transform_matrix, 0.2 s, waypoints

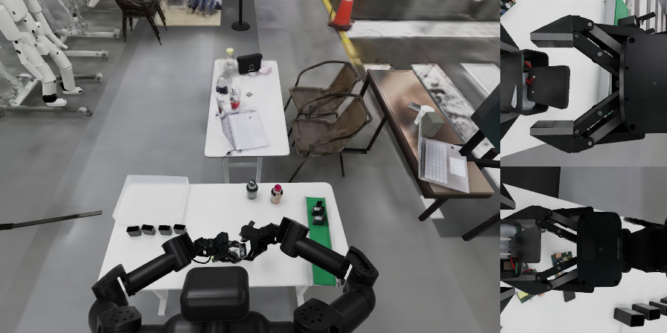R 387 -76 135, -5 63 -77, 100 6 -1, 75. L 387 -59 103, 5 -86 -52, -100 -7 0, 55. Camera -62 -56 1307, 62 -4 -78, -3 -100 3
right matrix: -0.040 0.998 -0.051 0.387 0.772 0.063 0.633 -0.076 0.635 -0.014 -0.773 0.135; gripper: 0.075
left matrix: 0.038 -0.998 0.054 0.387 -0.514 -0.066 -0.855 -0.059 0.857 0.004 -0.515 0.103; gripper: 0.055

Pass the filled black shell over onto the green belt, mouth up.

right matrix: -0.053 0.997 -0.047 0.388 0.777 0.071 0.626 -0.071 0.628 -0.003 -0.778 0.139; gripper: 0.076
left matrix: 0.037 -0.998 0.056 0.387 -0.513 -0.067 -0.856 -0.058 0.858 0.003 -0.514 0.103; gripper: 0.014
